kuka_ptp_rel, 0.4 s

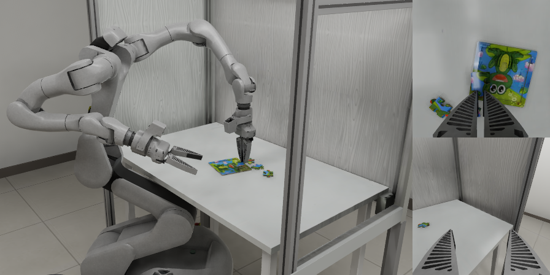R joints -143 5 9 -167 4 -23 6, 361 -270 187, 94 -2 -34, -2 -100 1, 119. L joints -42 24 140 -91 -23 0 -51, 520 128 44, 4 0 -100, -64 77 -2, 11. Camera 548 -1704 814, -10 93 -34, 99 11 0

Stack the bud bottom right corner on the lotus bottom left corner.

L: PTP_REL {A1 8.19, A2 -1.97, A3 -2.77, A4 21.41, A5 -4.11, A6 -3.89, A7 -4.66}
L: GRIP(7.0)
